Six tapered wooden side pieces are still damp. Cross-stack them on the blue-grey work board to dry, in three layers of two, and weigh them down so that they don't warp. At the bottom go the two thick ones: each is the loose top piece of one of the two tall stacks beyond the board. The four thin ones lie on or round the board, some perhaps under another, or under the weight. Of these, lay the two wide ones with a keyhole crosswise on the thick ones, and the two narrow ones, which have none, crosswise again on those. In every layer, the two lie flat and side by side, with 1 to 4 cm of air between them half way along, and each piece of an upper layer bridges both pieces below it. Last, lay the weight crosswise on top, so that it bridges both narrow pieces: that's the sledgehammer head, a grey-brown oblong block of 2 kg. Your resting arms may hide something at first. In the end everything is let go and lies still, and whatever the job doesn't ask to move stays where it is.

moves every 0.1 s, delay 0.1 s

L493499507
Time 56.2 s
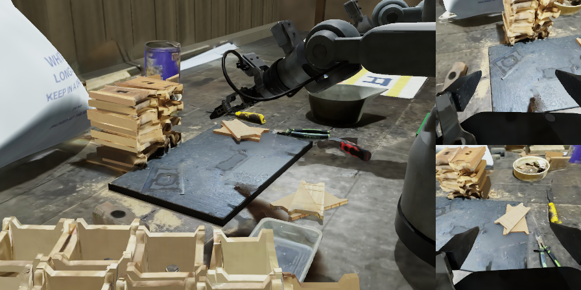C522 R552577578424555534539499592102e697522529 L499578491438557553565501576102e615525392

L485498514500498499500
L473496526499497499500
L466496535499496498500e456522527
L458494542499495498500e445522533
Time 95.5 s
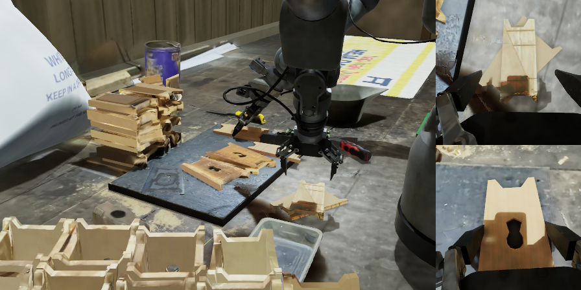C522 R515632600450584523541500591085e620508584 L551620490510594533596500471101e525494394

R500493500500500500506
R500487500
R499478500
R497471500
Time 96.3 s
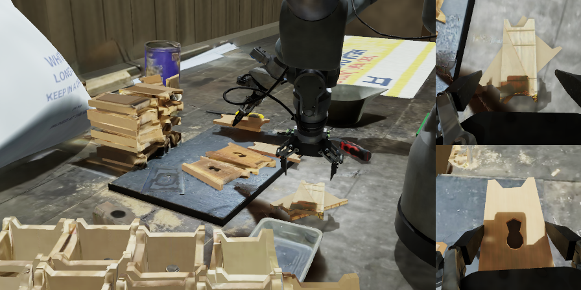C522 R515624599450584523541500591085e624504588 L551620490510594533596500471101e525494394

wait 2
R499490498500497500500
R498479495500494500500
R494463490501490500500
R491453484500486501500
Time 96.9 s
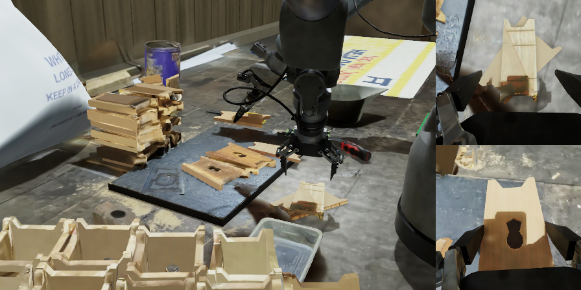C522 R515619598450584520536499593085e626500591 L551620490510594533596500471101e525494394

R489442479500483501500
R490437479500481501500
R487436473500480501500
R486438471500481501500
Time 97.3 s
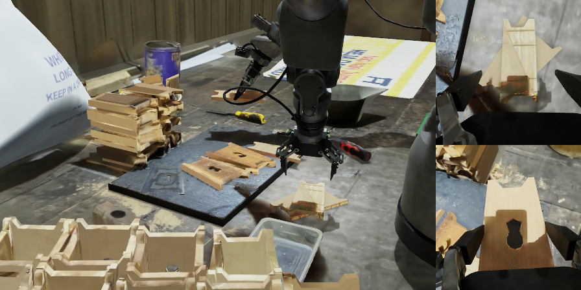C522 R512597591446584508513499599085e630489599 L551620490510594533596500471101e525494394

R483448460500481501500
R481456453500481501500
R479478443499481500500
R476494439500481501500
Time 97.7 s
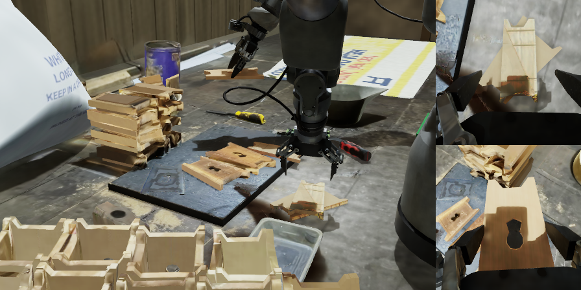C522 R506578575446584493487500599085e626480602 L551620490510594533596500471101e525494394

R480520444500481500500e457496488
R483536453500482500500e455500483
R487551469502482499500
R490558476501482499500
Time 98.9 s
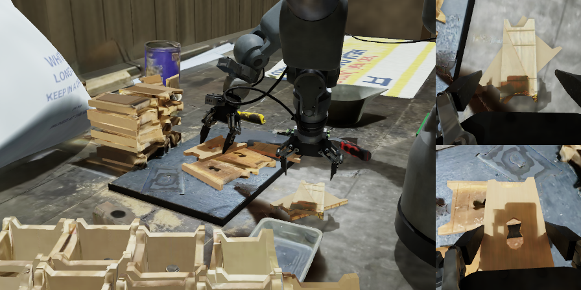C522 R494624540462583460428500570085e589499568 L551620490510594533596500471101e525494394

R499510505
R501507504
R500503502
hold
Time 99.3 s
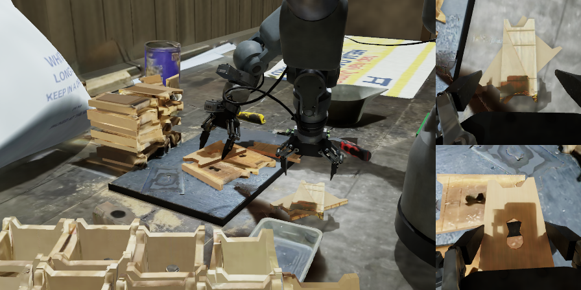C522 R493628541461584461429500570085e588503563 L551620490510594533596500471101e525494394

hold
hold
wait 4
L503511504500500500495
L506520507500501500495
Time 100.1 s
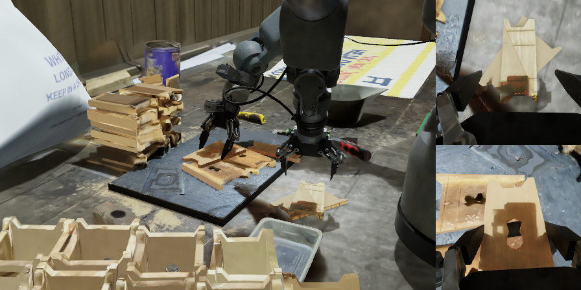C522 R493628541461584461429500570085e588503562 L551620490510594533596500471101e525494394

L507523506500501500493
L504520503500500500493
L503514501499500500493
L502511500499500501494e496502511
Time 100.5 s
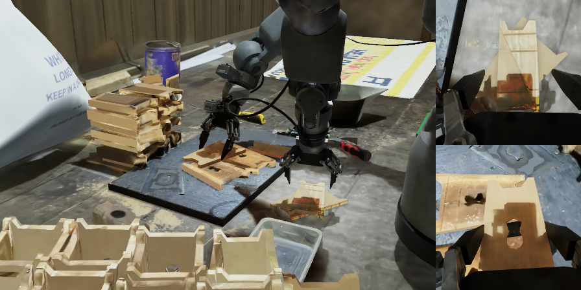C522 R493628541461584461429500570085e588503562 L554627493511593534596500471093e526499399

L501510500e495501511
L500510500
L499509501
L499509501
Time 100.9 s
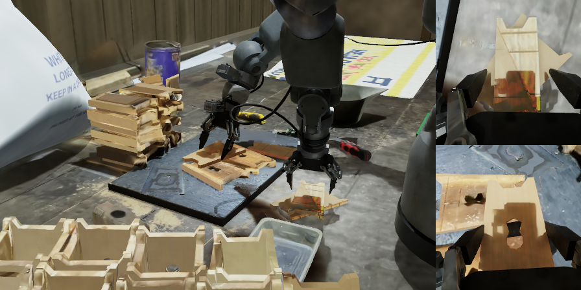C522 R493628541461584461429500570085e588503562 L554631494510594534596500471088e525500402

L501509500
L501508499
L501505499e497499506
L501503499e496498505
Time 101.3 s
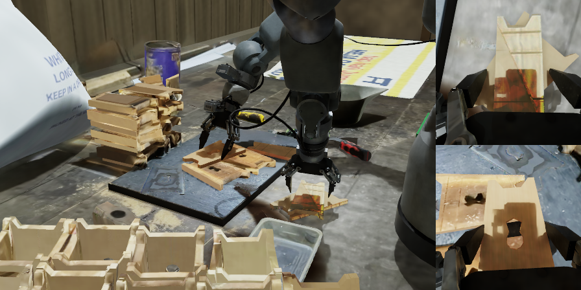C522 R493628541461584461429500570085e588503562 L555634495510594534596500471088e525501404

hold
hold
hold
hold
L499500500500500500460
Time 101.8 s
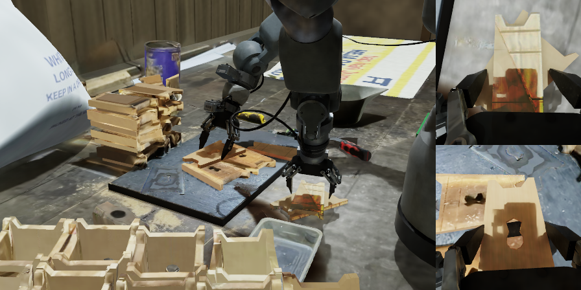C522 R493628541461584461429500570085e588503562 L554634494510594533596500471088e525501405

L499500500500500500460
L500500500500500500460
L501500499500500499460
L501500499500500499460
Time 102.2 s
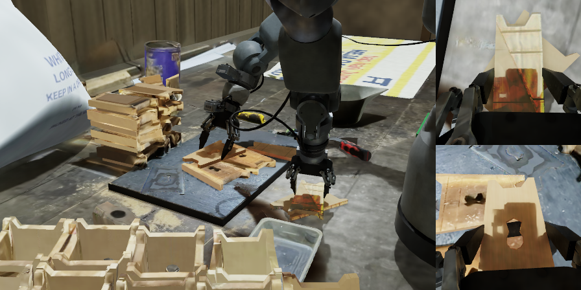C522 R493628541461584461429500570085e588503562 L554634495510594534596500471066e524501405

L500501499500500500460
L500494499
L500488499
L500479500
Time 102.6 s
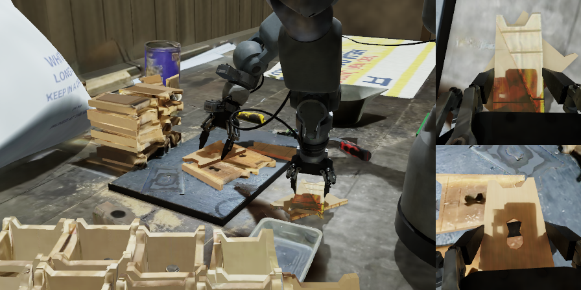C522 R493628541461584461429500570085e588503562 L554633494510594533596500471066e524500405

L500473501
L500481503
L501492503e496494501
Le497497503
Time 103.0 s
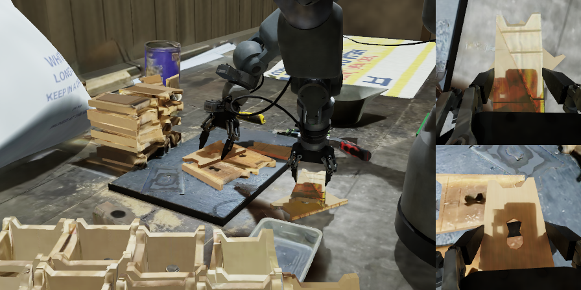C522 R493628541461584461429500570085e588503562 L554626494510594534596500471066e523497402

hold
hold
hold
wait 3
R501500500500500500514 L492496499500496500490
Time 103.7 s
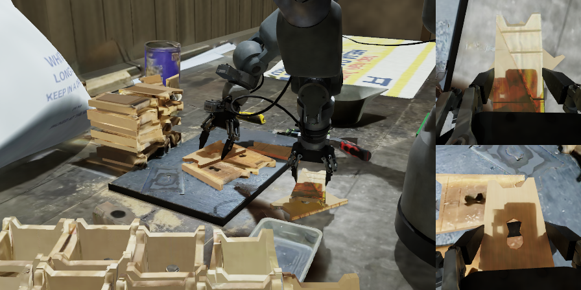C522 R493628541461584461429500570085e588503562 L554626494510594534596500471066e522496402

R501500500500500500514 L485492498500492500490
R499496500500500500511 L472486495500486500490
R496490501 L467482493500482500490
R496483501 L458479492500478501490
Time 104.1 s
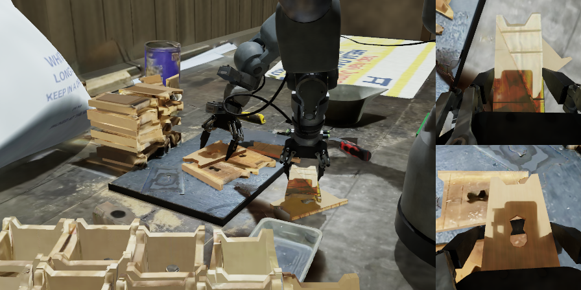C522 R495629540462584461429501570098e589502564 L547622493505594535599500485066e523494398

R496478500 L456478493500476500490e501484482
R506475489500501500500 L452481492500476500490e500485485
R516474478501502499500 L448483492501476501490
R535480459501502498500e532494535 L448487491501475501490
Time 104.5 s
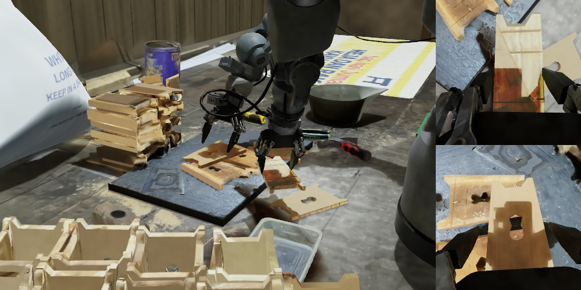C522 R497623541462586464431499572099e593498573 L529614489494594534598499519066e524489391

R546487446501503498500e536504527 L449490490500476501490
R554493439500504497500 L448492490500476501490
R555496440500503496500 L445493489500475501490
R554498443501503496500 L453495489500479500490e497496502
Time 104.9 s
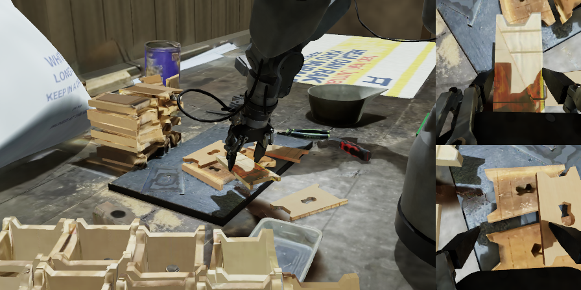C522 R516621525464589471436499577099e605499583 L509610485482594530585499552066e525487387

R554501447501504496500 L460495491500482500490e495496504
R554502447501505496500 L470496493499487501490
R554503449502505496500 L478498495499491501490
R546502454501504497500e508516488 L489498500500496501490
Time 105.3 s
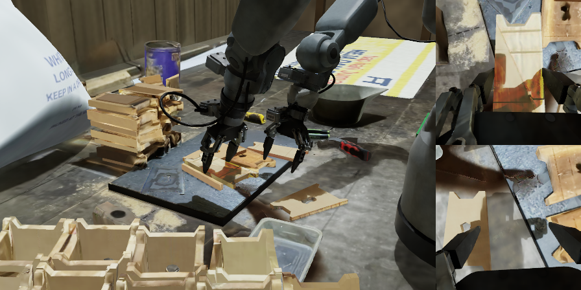C522 R539623507468592478441499581099e614507581 L495609482476594525571500570066e524486388

R538501461500503497500e500510490 L493499500
R525500475501502499500 L497499500
R518501482501502499500 L498499500e496494502
R509500490e494500497 L498499500e496494502
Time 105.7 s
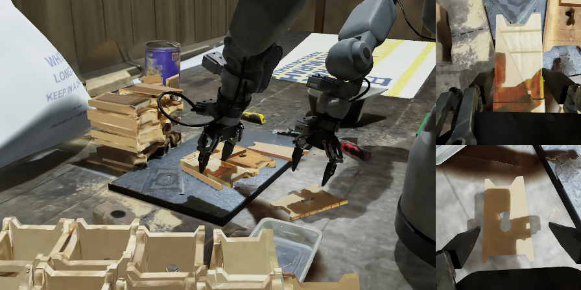C522 R553625494470594481445499584099e617512577 L493608482475594524570500572066e524486388

R501498495e490495501
R494497502
R496497501
R496497500
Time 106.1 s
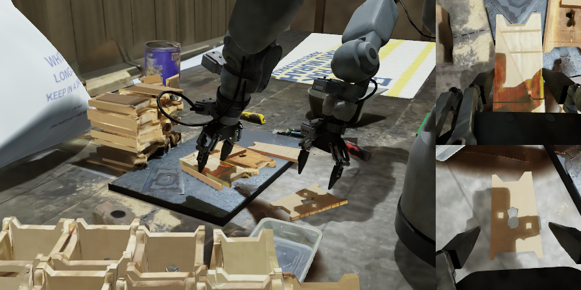C522 R556625492471594482446500584099e616512577 L493608482474594524570501572066e523485389

R496498500
R496498501
R496498501
R496498501
R496498501
R496498501
R497498500
hold
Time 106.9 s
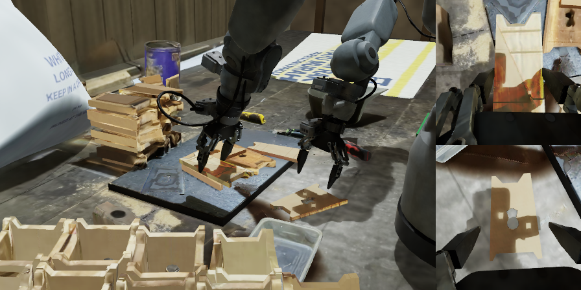C522 R555624492471594482446500584099e615512577 L493608482474594524570500572066e523485389

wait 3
R496510498
R493519496
R494522498e481498490
R497519500e480495493
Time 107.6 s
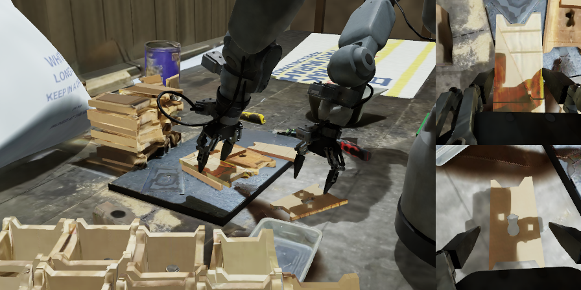C522 R553629490471594481446501584099e613513574 L493608482474594524570500572066e523485389

R496511503
R498510502
R499510500
R499510499e488496496
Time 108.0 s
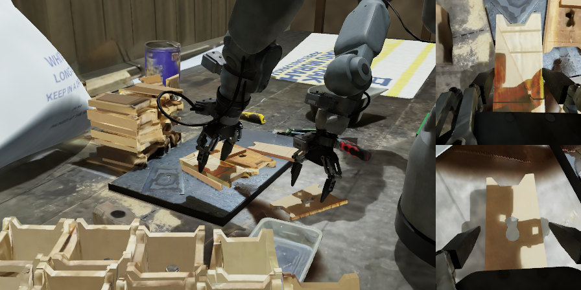C522 R551633490470594481446500584099e608512572 L493608482474594524570500572066e523485389

R500509499e487495496
R498508501
R499508502
R500508501
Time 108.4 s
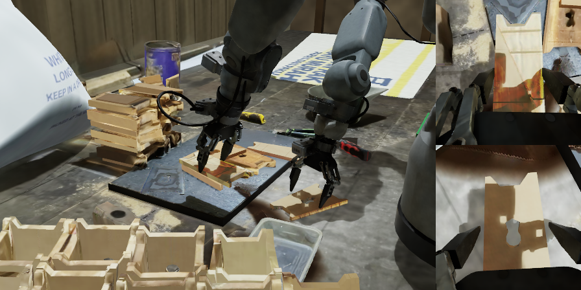C522 R550636490470594481446500584099e605512570 L493608482474594524570500572066e523485389

R501505500
R501503500
hold
hold
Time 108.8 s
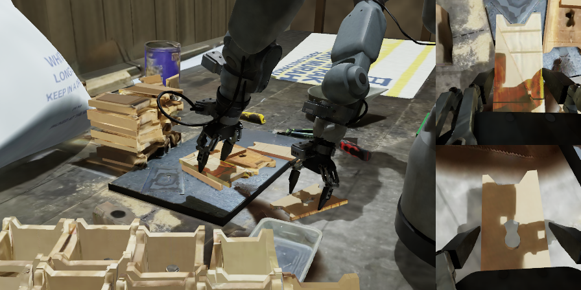C522 R551637490471594482446500584099e605512569 L493608482474594524570500572066e523485389

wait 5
R500500500500499500495
R500500500500499500495
R500500501500500500492
R499499501500500500492
R499499501500500500492
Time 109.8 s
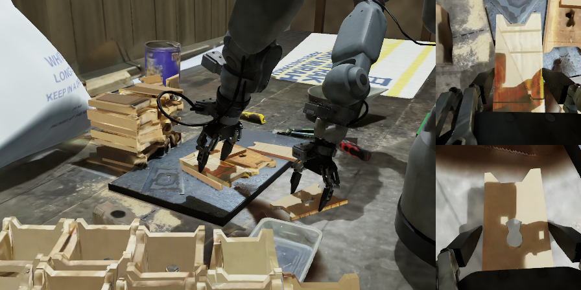C522 R551638489471594481445500584093e605512569 L493608482474594524570500572066e523485389

R499499501500500500492
R499500501500500500495
R499500501500500500495
R499493501500500500506
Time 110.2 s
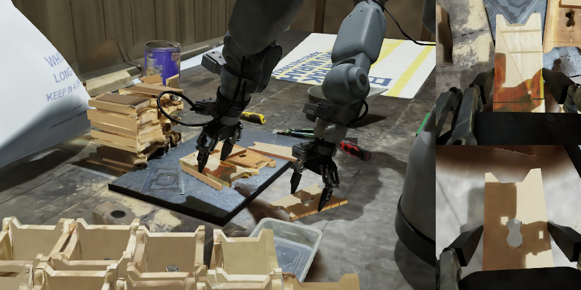C522 R551638489471594481445500584091e605512570 L493608482474594524570500572066e523485389

R499487501
R499478501
R499473500
R498481499
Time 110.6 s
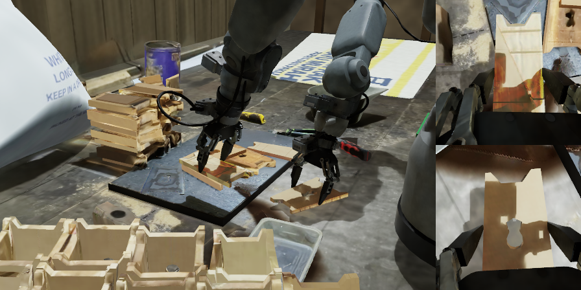C522 R551632490471594481445500584091e605510572 L493608482474594524570500572066e523485389

R499492497e494494502
Re494496500
hold
hold
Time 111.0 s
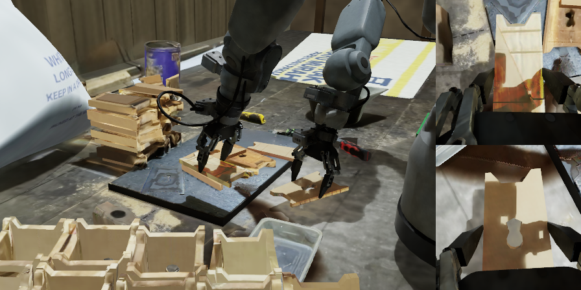C522 R551629490471594481445500584091e603507574 L493608482474594524570500572066e523485389

hold
R492495506
R486492512500498500500
R474486523500496501500
R466483531501495501500e480468513
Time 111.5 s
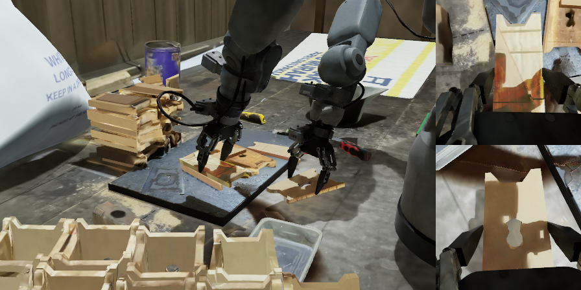C522 R548627492472594479443501582091e601504575 L493608482474594524570500572066e523485389

R458483540502494501500e476462512
R454483543501493501500
R451489545501493501500
R450494547502494501500
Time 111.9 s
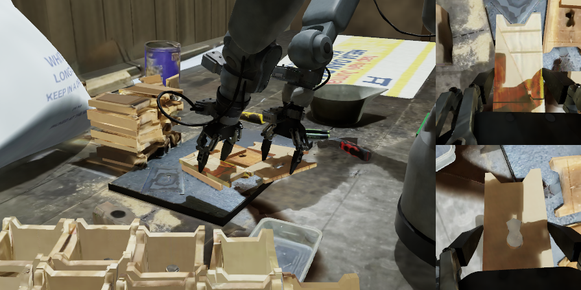C522 R530620507474593475434502575091e592491578 L493608482474594524570500572066e523485389

R456501542502495500500
R462506538502496500500
R476515526501497501500
R486521517
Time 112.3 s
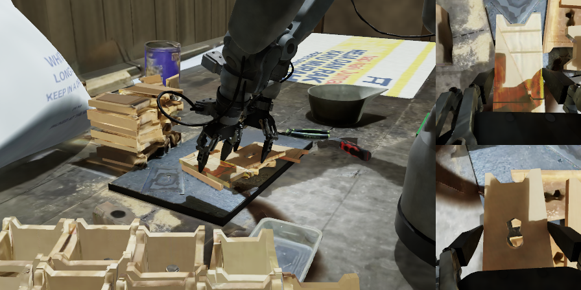C522 R517621518475593474429501571091e587486576 L493608482474594524570500572066e523485389

R497521509
R500517504
R500511503
R500507502
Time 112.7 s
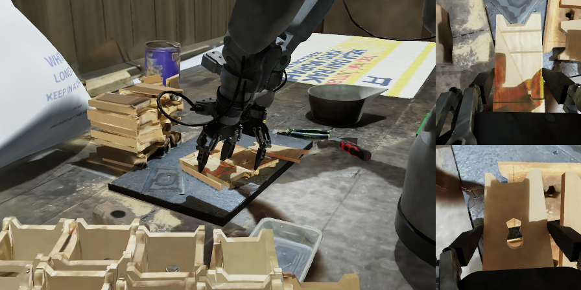C522 R514627521475593475429500570091e586490572 L493608482474594524570500572066e523485389

R500504501e504507499
R500502501e504506500
hold
R501501502
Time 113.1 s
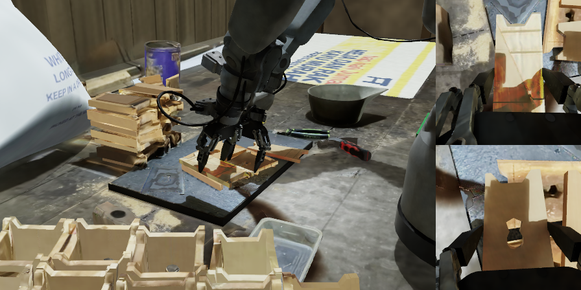C522 R514628521475593475429500570091e586492572 L493608482474594524570500572066e523485389

R501501502
R501501502
R501501501
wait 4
R501501501501499500514
R501501501501499500511
R501500500500500500508
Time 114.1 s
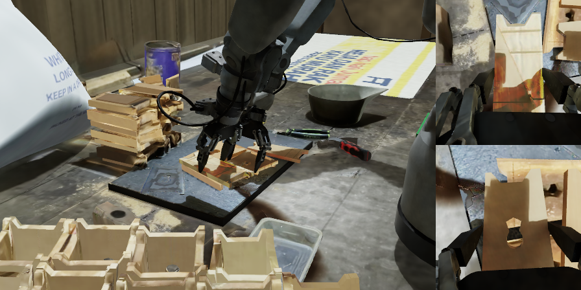C522 R514629521475594475429500570095e587492572 L493608482474594524570500572066e523485389

hold
hold
R499499497
R499499497
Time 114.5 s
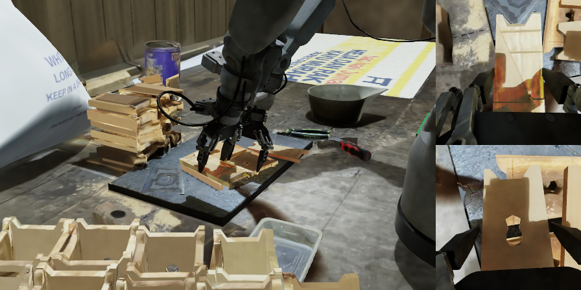C522 R515629522475594476429500570101e587492572 L493608482474594524570500572066e523485389

R499495498
R498491498
R498486499
R498482500
R502482504500506500500 L500502509
